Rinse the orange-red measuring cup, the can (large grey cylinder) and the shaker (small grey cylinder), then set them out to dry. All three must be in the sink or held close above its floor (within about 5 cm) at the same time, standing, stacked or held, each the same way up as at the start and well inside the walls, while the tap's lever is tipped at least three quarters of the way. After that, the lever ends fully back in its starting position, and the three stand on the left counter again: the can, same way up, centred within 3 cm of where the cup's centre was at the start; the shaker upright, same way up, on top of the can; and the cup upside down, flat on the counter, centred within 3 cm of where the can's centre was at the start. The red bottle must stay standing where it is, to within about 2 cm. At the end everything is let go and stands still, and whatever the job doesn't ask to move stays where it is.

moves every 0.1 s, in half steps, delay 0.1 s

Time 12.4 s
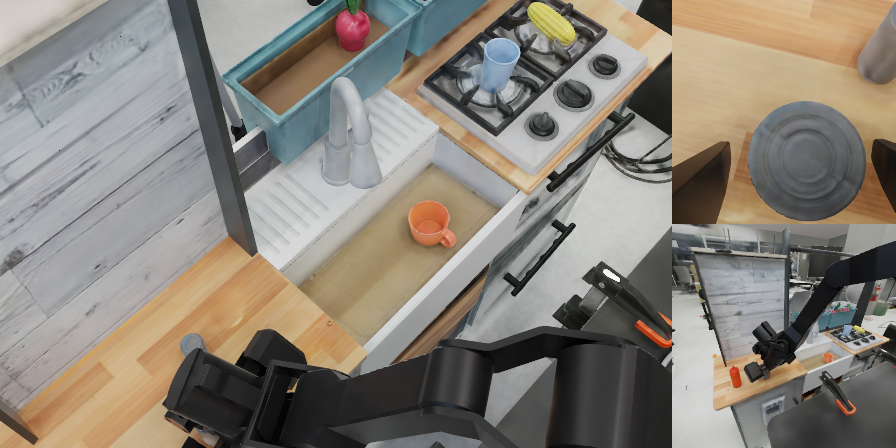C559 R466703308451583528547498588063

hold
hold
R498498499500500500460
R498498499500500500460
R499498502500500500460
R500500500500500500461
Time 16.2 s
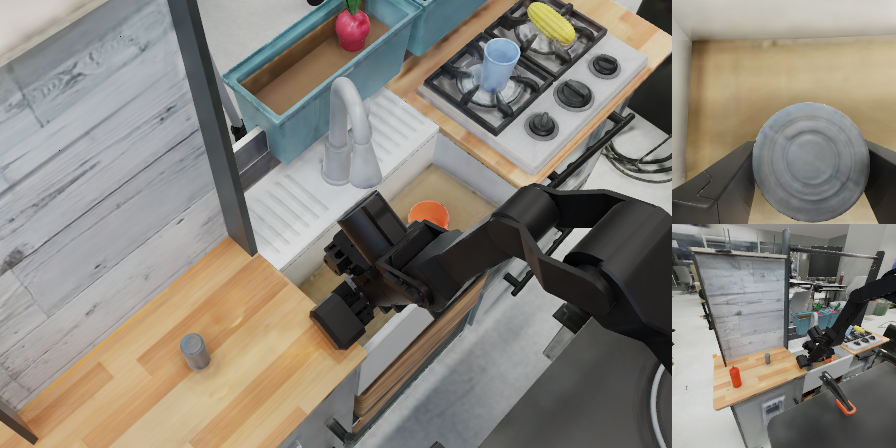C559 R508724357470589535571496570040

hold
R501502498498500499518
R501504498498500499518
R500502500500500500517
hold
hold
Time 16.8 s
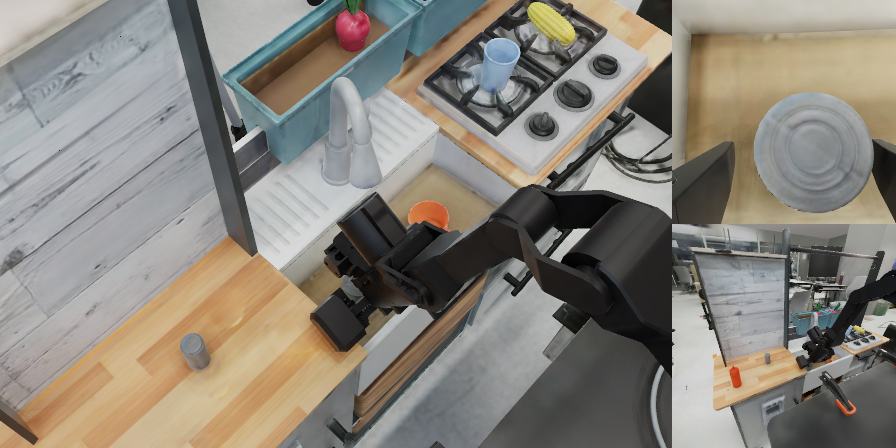C559 R508725356471589535571496570056

hold
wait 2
R507472492
R514444484
R517422481
R517412481
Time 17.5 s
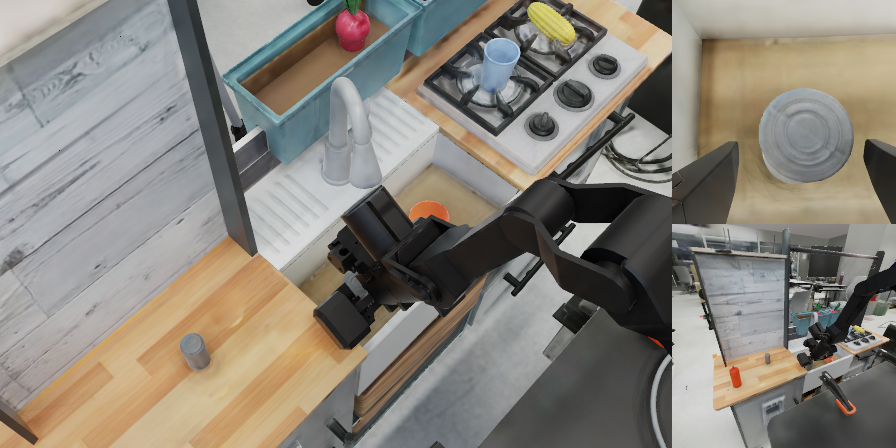C559 R510715354471589535571496570056

R504424478
R488440479500498500500
R454454462501494504500
R429460449502492505500
R405464439504488506500
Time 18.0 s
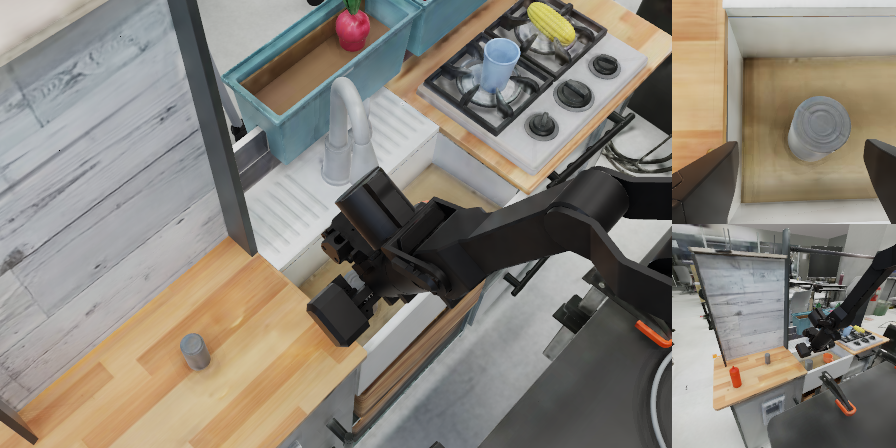C559 R502700346467588534568497573056

R399466437506488508500
R399470437506488508500
R399472437504488508500
R401472438504488508500
R404472441504490508500
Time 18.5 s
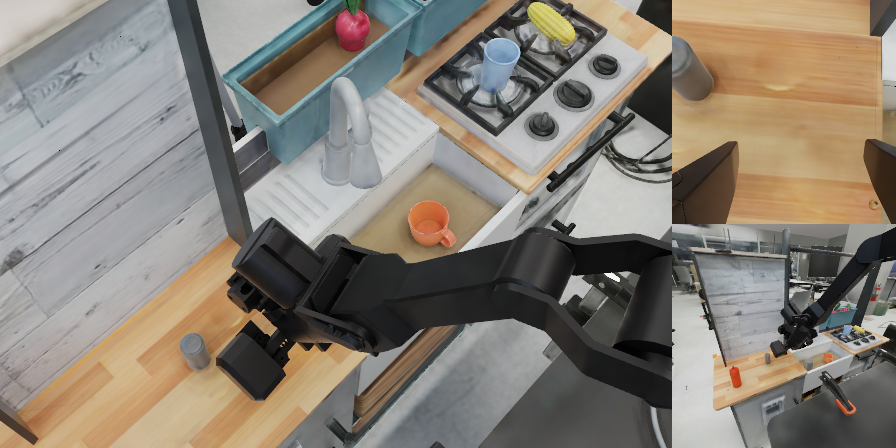C559 R477693331458584533560498580056

R426478453502492505500
R443484463501494504500
R474494484
R491500495
hold
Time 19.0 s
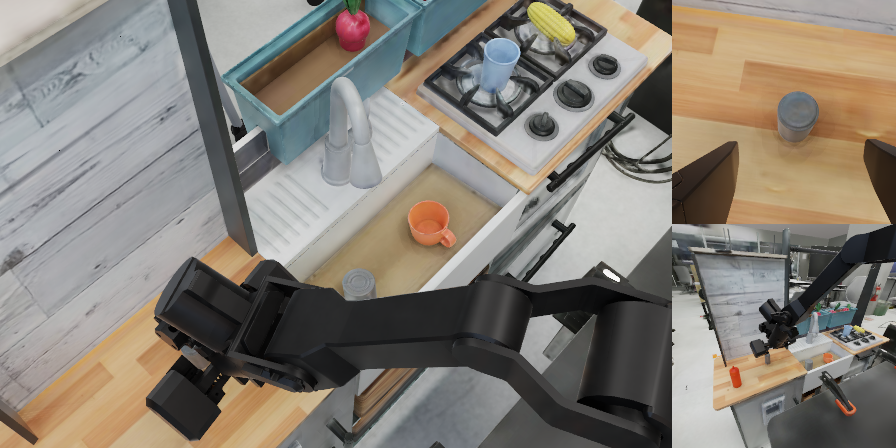C559 R465689323454583532556499583056

hold
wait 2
R488526509500500500492
R478552515500500500492
R471566522
R469564523500500500506
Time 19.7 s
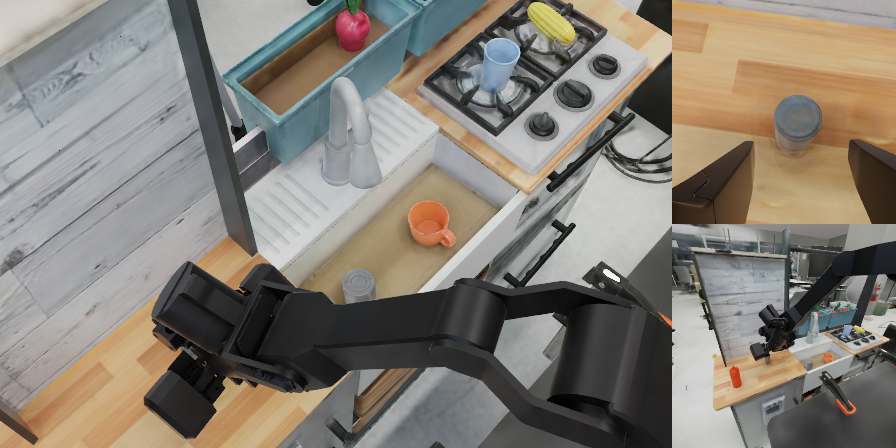C559 R462698326454583533557499582049

R474546519
R481530510
R490512505
R497504503
hold
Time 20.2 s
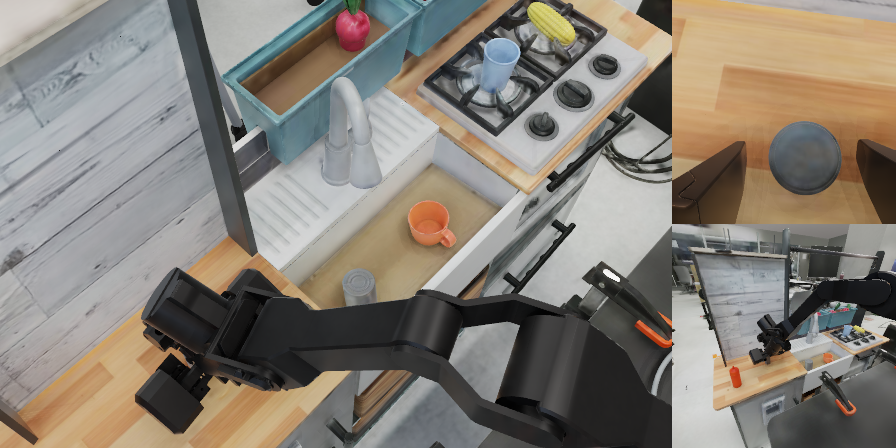C559 R458705329454583533557499582049

hold
R500502500500500500460
R500500500500500500460
R500500500500500500466
R500500500500500500477
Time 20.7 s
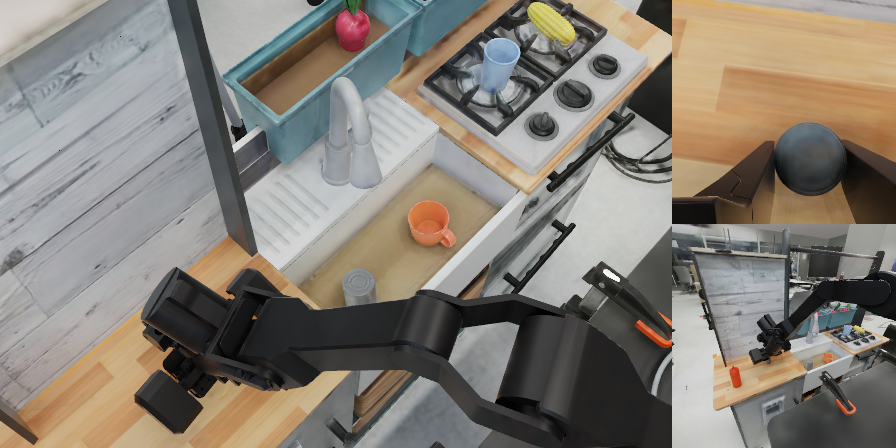C559 R458705329454583533557499582024

R500500500500500500477
R500500500500500500477
R503480497
R508460494
R512444491
R514438486
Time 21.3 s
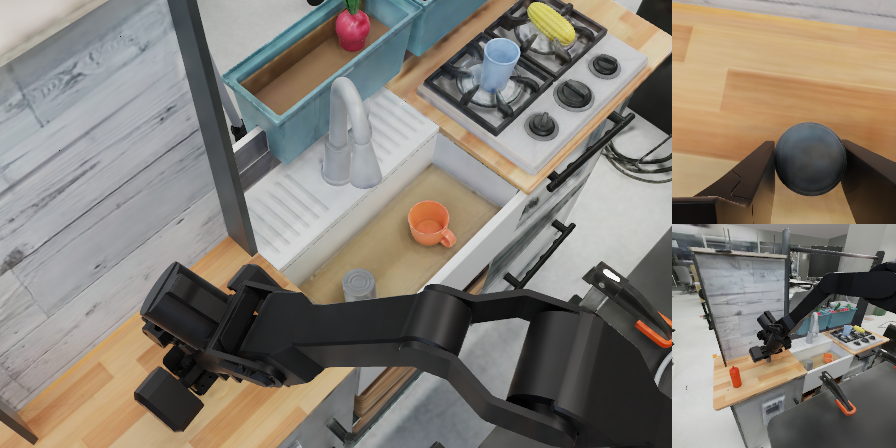C559 R459698328454583533557499582024

R510464489
R505490498
R503504499
hold
hold
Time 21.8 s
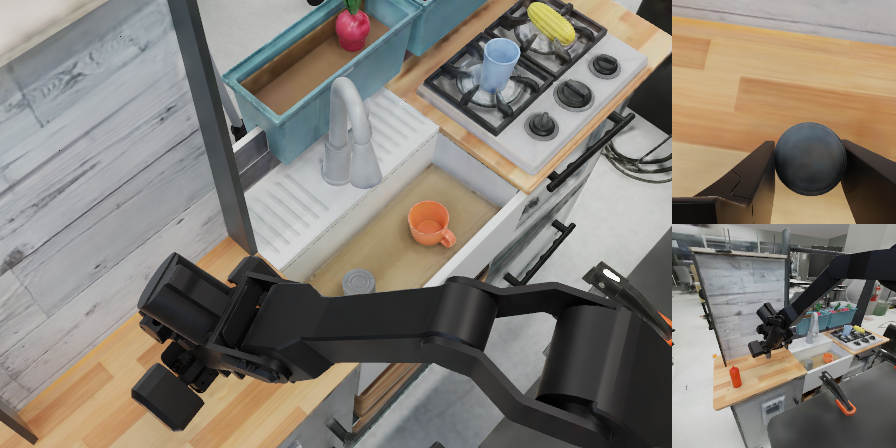C559 R460694326454583533556499583024

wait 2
R538502518499502497490
R575506535499506497490
R605508550499510496490
R617506554498510495490
R623506554498508495490
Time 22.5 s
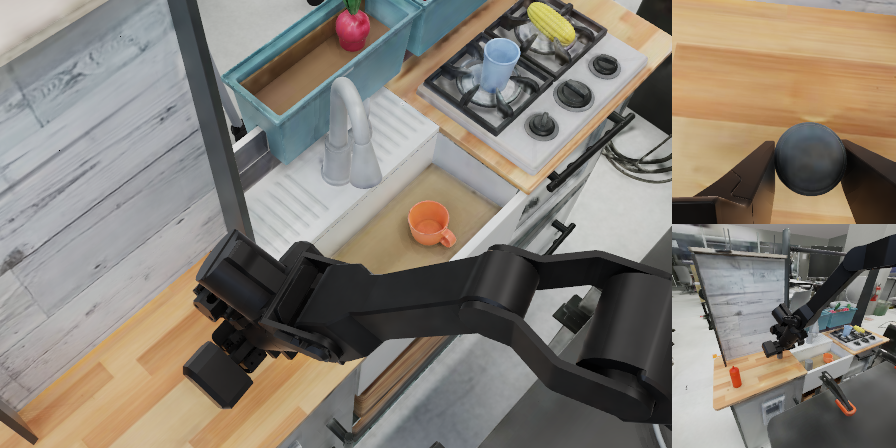C559 R479695334459584534561498579024

R624504558498508495490
R624504557498510495490
R622504556498510495490
R623506554498510495490
R622506556498510495490
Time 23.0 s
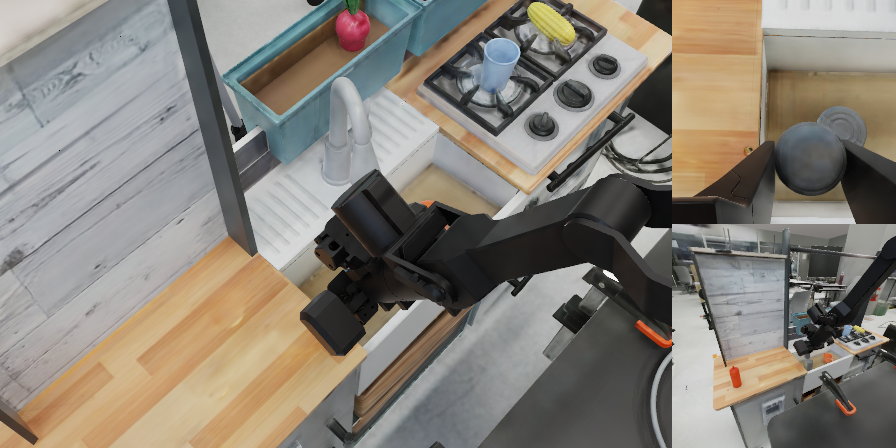C559 R510696348466587535567497574024

R604510554498508495490
R588518552498506495490
R545534548
R514550545498504499490
R480578544
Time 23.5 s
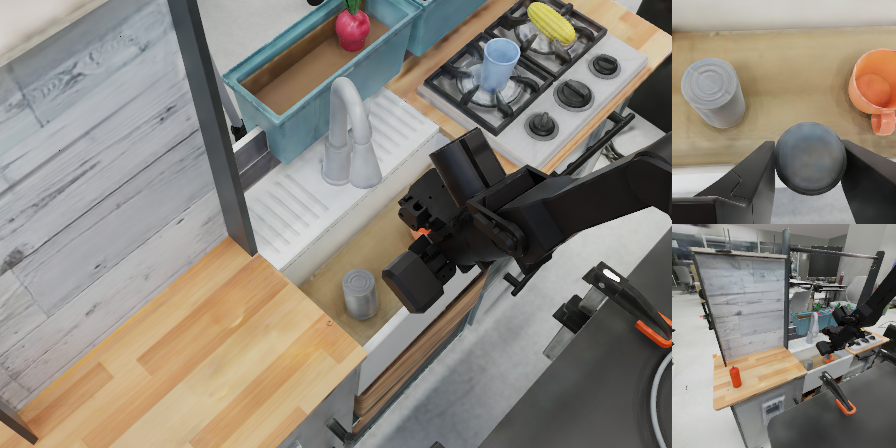C559 R528703360470589535571496570024

R462598546
R467592533
R480576521
R490552511
R494534506
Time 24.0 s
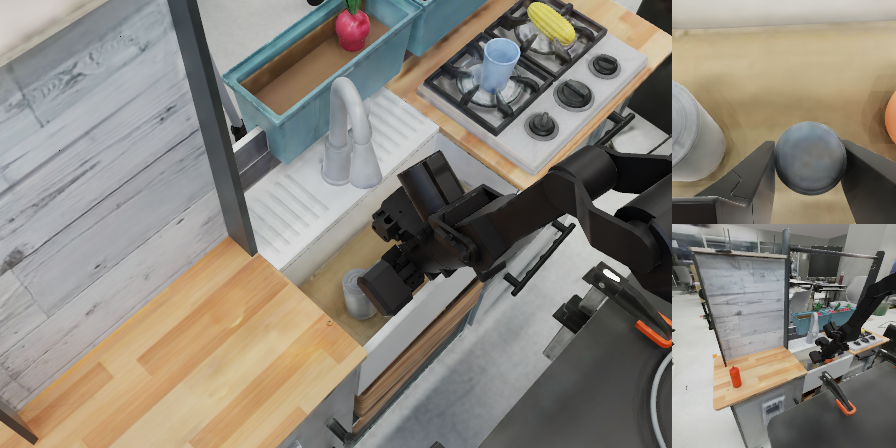C559 R522723367470589534571497570024

R498514506
R499504504
hold
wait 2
R500500500500500500519
R500500500501498498519
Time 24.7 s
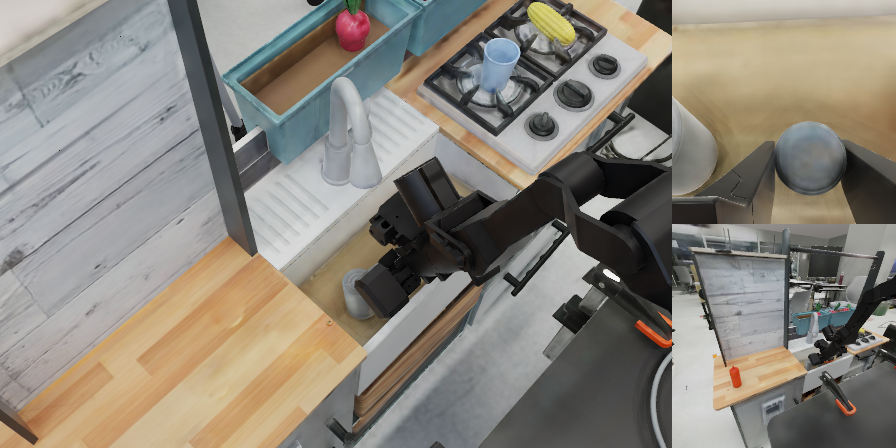C559 R521725367470589534571497570024

R500500500500500500518
hold
hold
hold
hold
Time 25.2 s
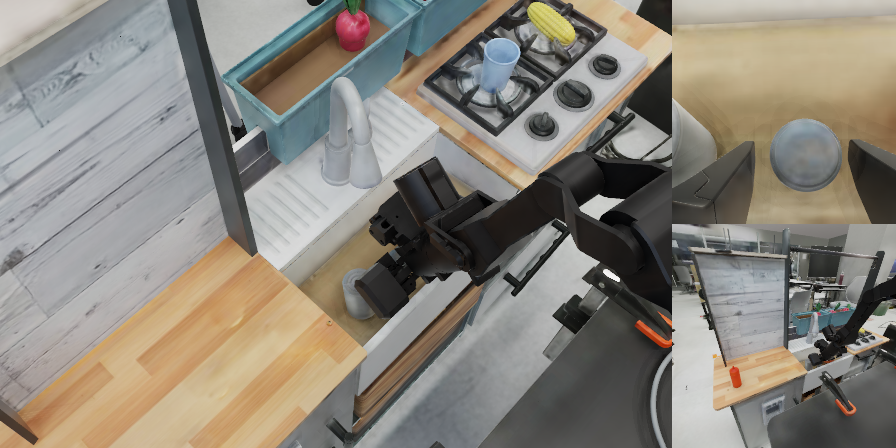C559 R521725367470589534571497570041

hold
R507470492
R515440482
R518412479
R519400481
R519406500495524513500
R518414521489546526500
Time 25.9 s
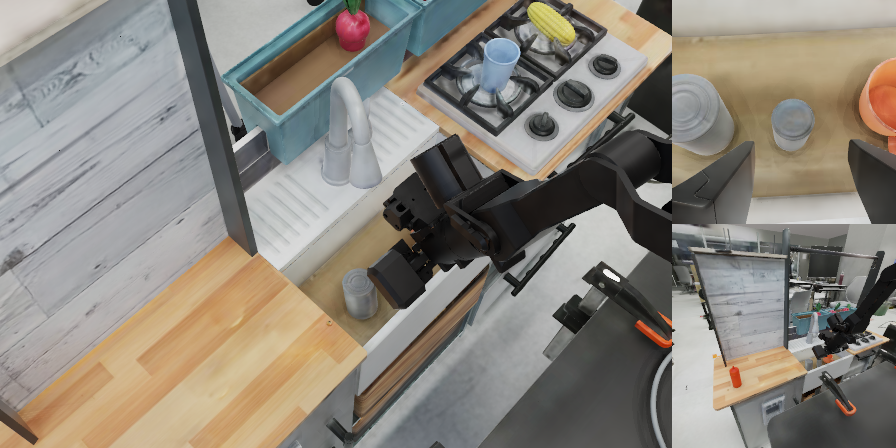C559 R525705364470589535574498567041

R518422540481572542500
R520428552476582551500
R521432556472588556500
R520430558471586558500
R507436560470580560500
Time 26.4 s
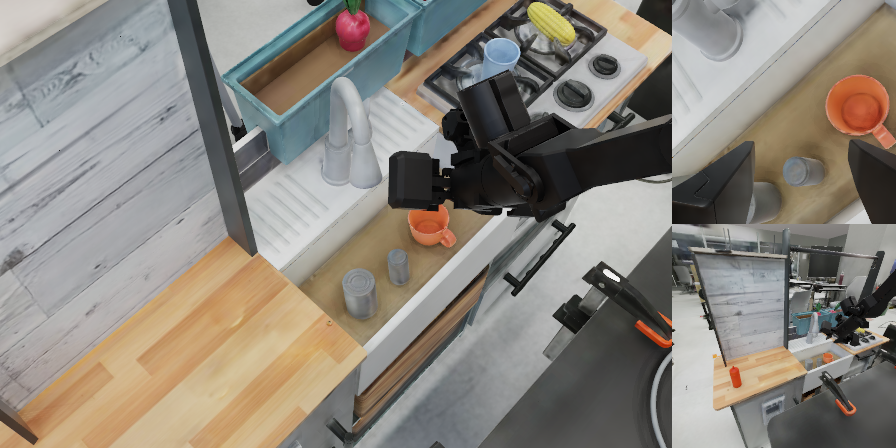C559 R529687377463582543591542499041

R494442564472576560500
R468460567478562551500
R444474569484548545500
R437486558490530535500
R447494547493522527500
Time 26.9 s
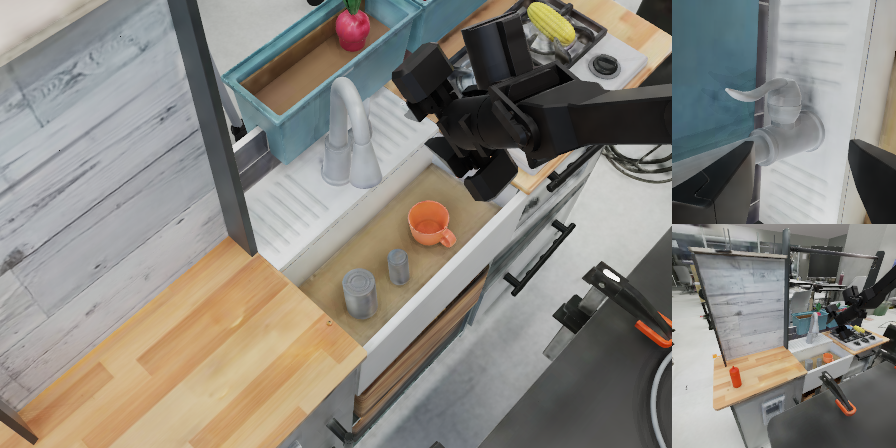C559 R520678394454573551553569450041

R472496526497510514500
R490498509
hold
hold
hold
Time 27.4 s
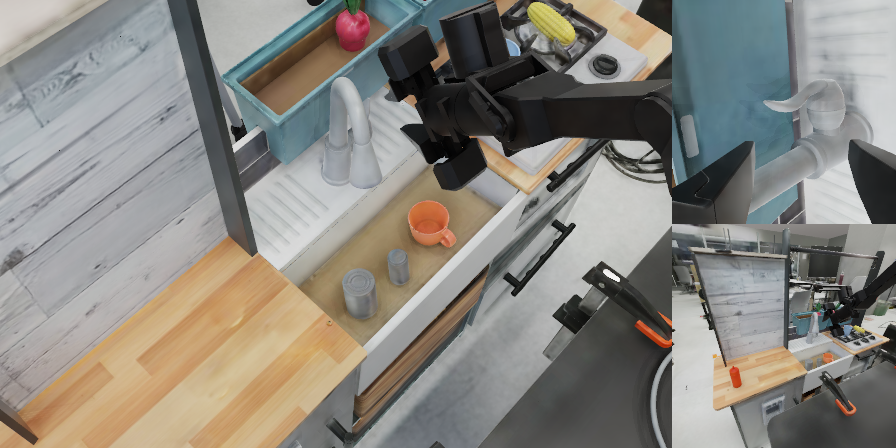C559 R517678397452571552547571447041

hold
R484518516
R473536535
R466548541
R468548542
R490538516
R511526493
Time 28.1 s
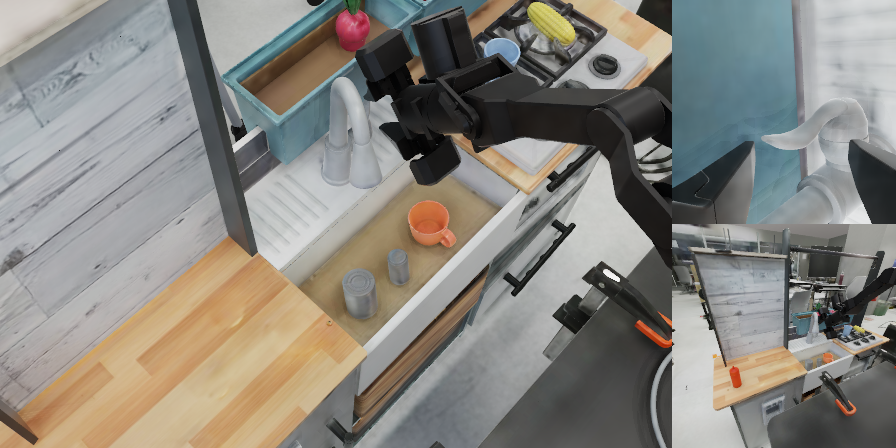C559 R510689405452571552547571448041

R525526477
R529528472
R526522475
R522520480
R512510489
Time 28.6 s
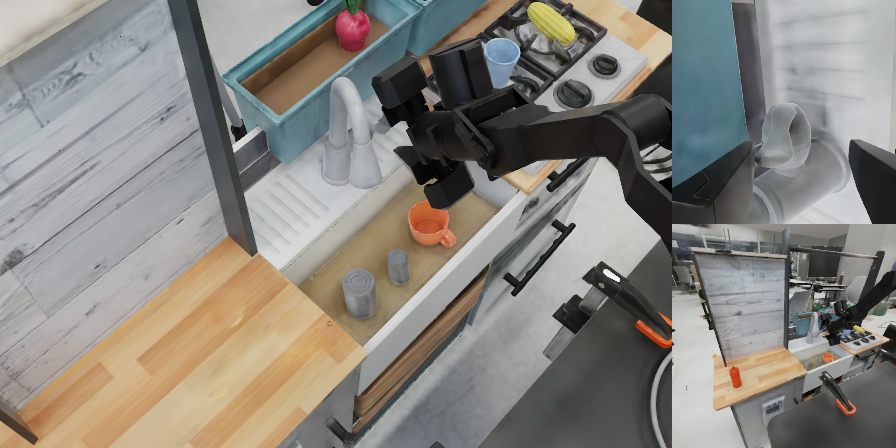C559 R517694399452571552547571447042

R503502497
hold
hold
R487486512501500498488
R474472525501500498488
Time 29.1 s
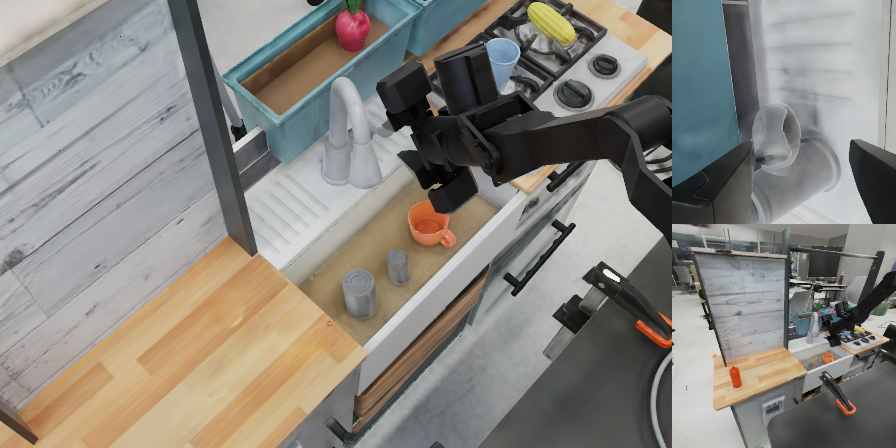C559 R517694399452571552547571447034

R466470530
R464476530500500500506
R474484525
R481488519
R485494514
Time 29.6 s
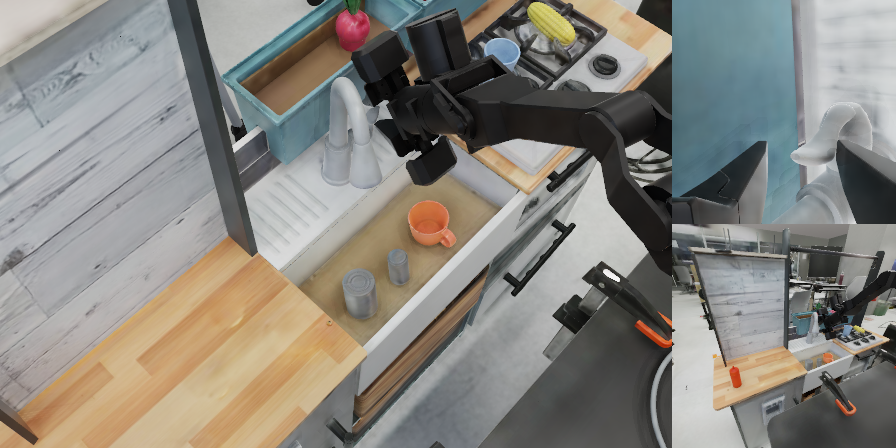C559 R509688406452571552548571448030

R487494512
R495496507
hold
hold
hold
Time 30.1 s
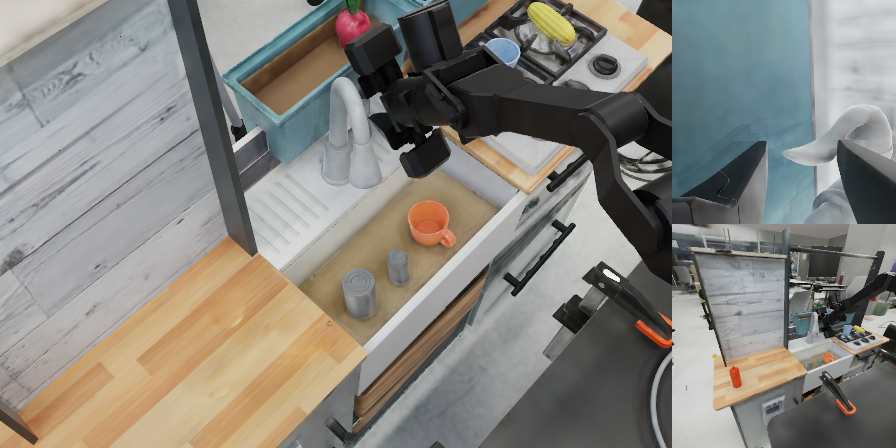C559 R508688408453571552548570447030

R513480481500500500540
R532458465500502500540
R549440445502494494536
R559430434507488487515
R559458436511474474500
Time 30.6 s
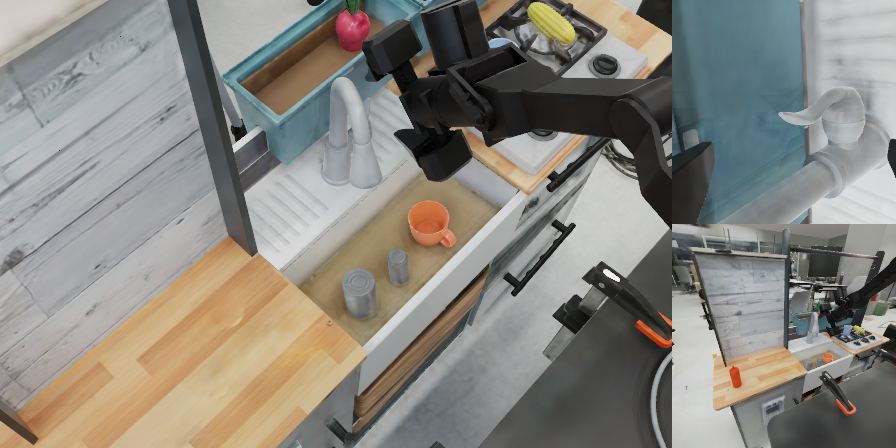C559 R517677398454572552552569450078

R549486445515464465500
R550530450524446451500
R553562451531430441500
R551590457535418436500
R547604464535416436500
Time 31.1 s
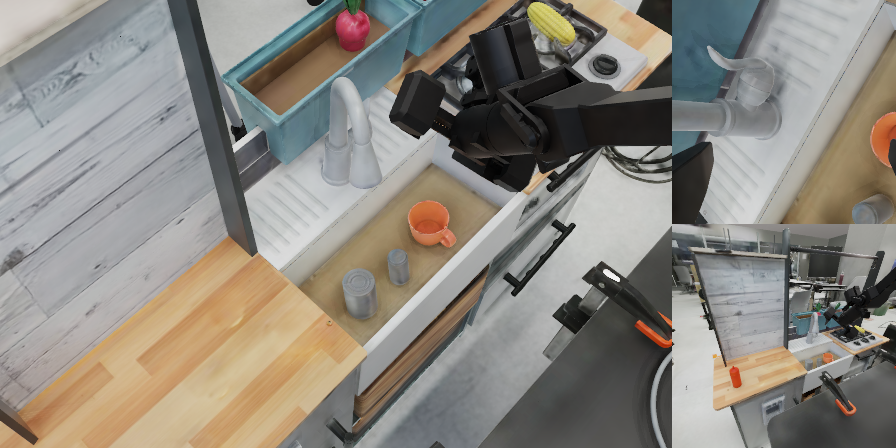C559 R530685385460580546590544501078

R537616473533414437500
R530622481532414439500
R520598490525430454500
R513574492516446466500
R507536498508474484500
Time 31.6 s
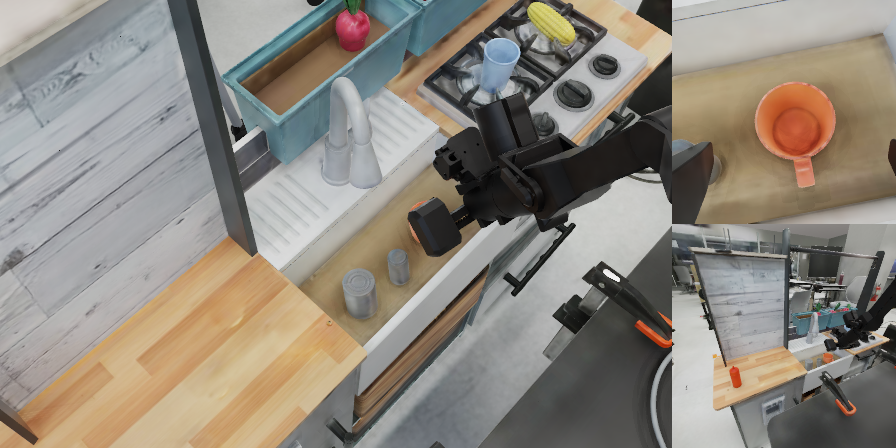C559 R537711379468586540576499565078

R502512501502490494500
hold
hold
hold
hold
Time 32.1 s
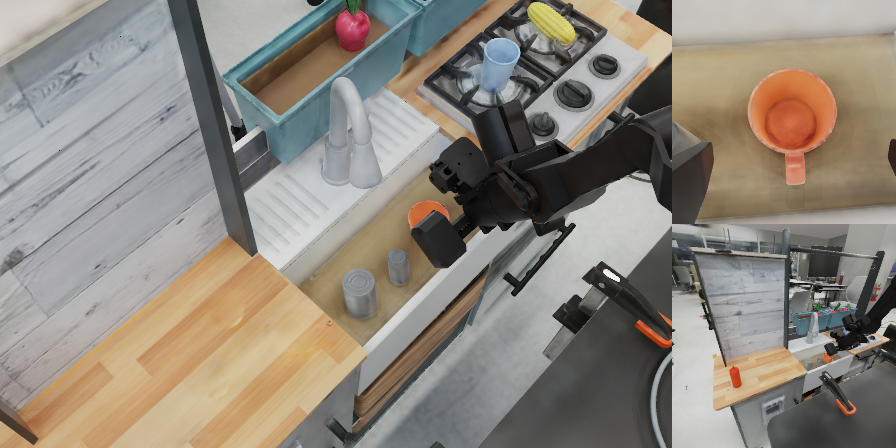C559 R538712379468586539573496569078

R491528507
R483554517
R479566524500498500500
R475566527
R481548523
R487532512
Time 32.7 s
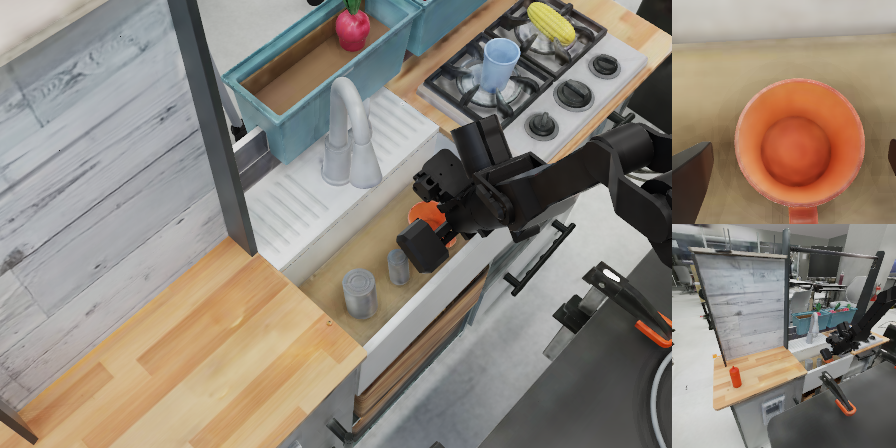C559 R533726384468586539572496570078

R495514507
R499504504
hold
hold
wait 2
R500500500500500500467
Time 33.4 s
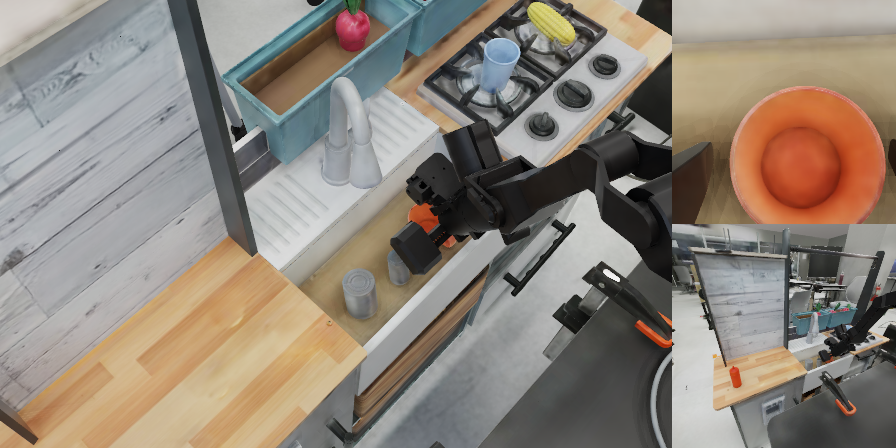C559 R532728385468586539572496570078

R500500500500500500467
R500500500500500500479
R500500500500500500491
R500500500500500500492
R500500500500500500492
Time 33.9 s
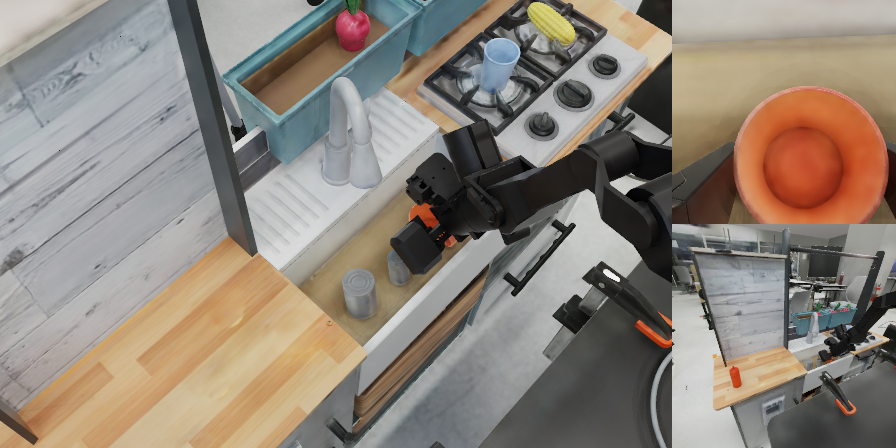C559 R532728385468586539572496570054

R504480495
R506460494
R513436488
R519422483
R520426479
R519432481
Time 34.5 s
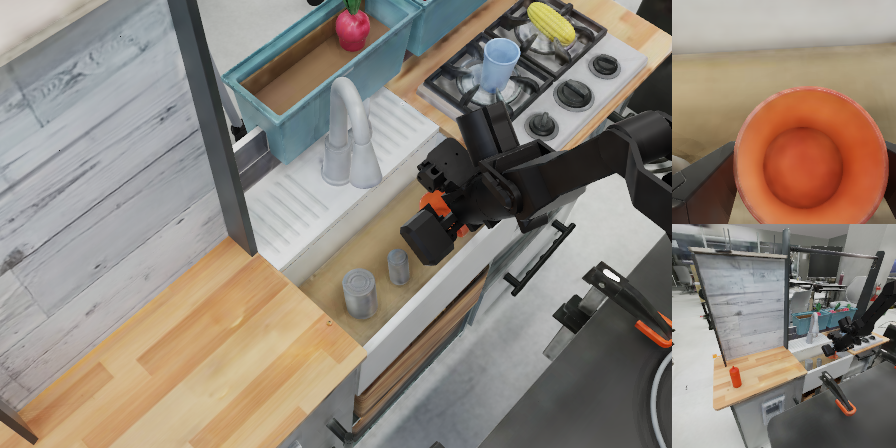C559 R536713382468586539572496569054

R510462489
R504488495
hold
hold
hold
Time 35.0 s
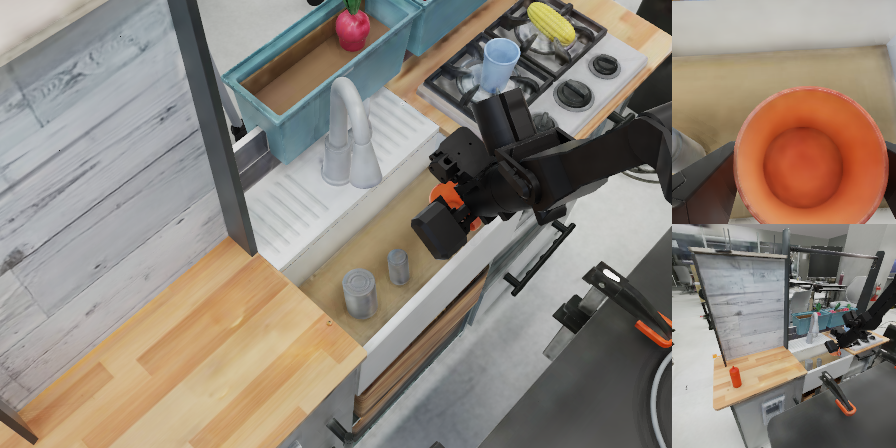C559 R537709381468586539572496569054

hold
R481478470499496502508
R466456439499492502500
R443448408496488499500
R432450398493488495508
R422472392487488489500
R415488393483488483500
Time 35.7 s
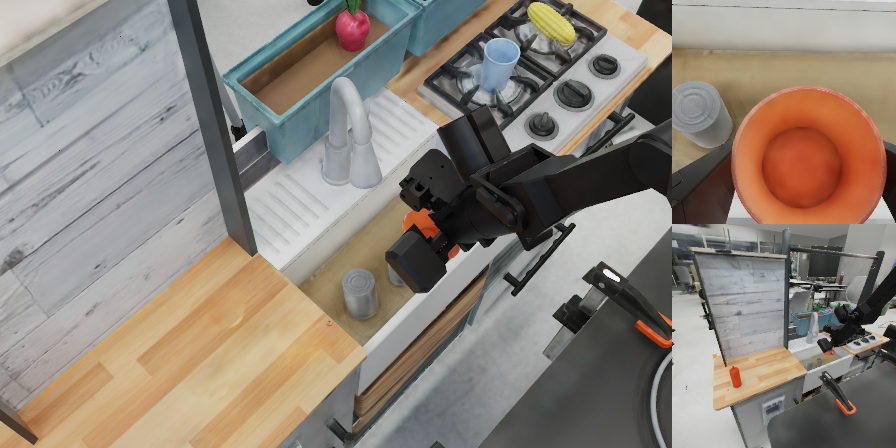C559 R523698360467589531565498576056

R409498396480488478500
R407500397479486476500
R409506404475488470500
R408510412474488465500
R428524439480492472500
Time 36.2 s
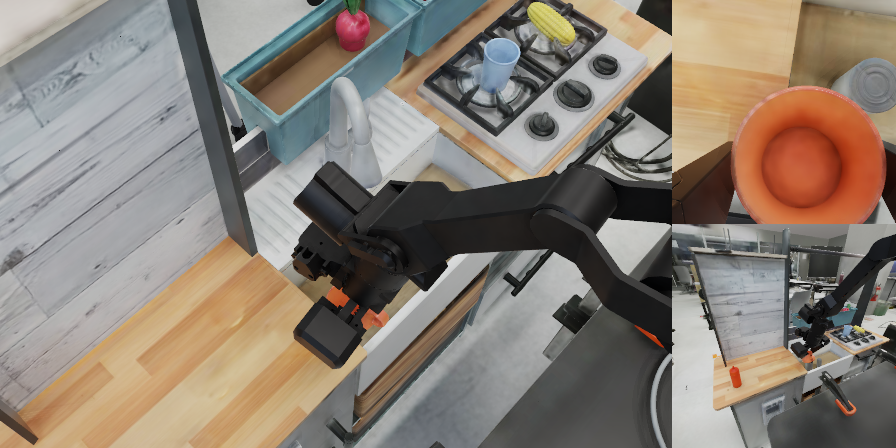C559 R501698335487599509555499583056

R448540460486494478500
R473542486491498488500
R487532495
R490516505
R489508507
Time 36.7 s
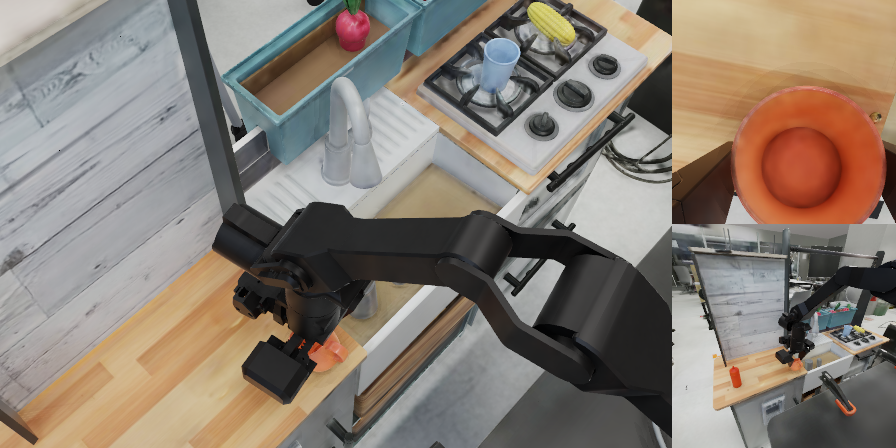C559 R493706330497600503552499585056

R483506511
R481508512
R481510512
R483512511501500498508
R483514511
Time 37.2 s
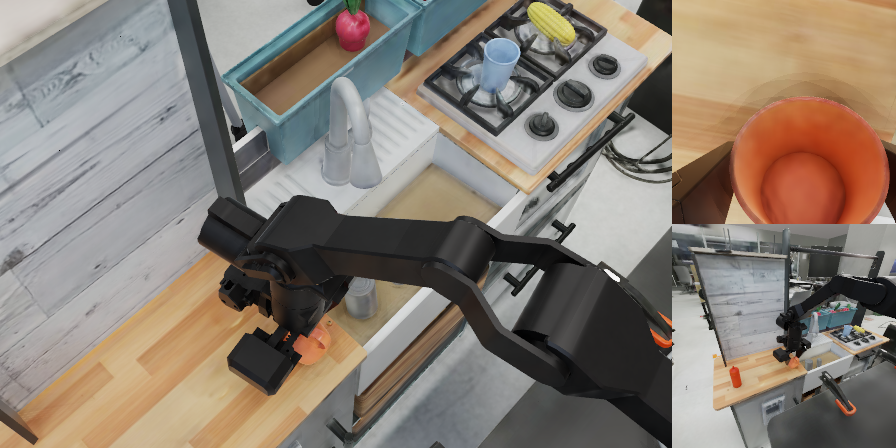C559 R489708333497600503552499585056

R486514510
R492508504
R498504499
hold
hold
